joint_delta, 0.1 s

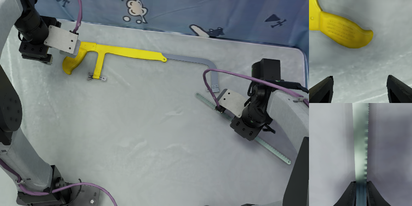R joints 3 98 49 -43 0 -57, 254 -216 21, -3 0 -100, 86 -50 -3, 11. L joints 15 113 88 -66 0 105, 356 322 99, -1 -1 -100, -100 1 1, 57. Camera 53 -5 800, 28 4 -96, 15 -99 0

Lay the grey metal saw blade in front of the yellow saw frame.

R499479510488501499489 L500500500500500500501
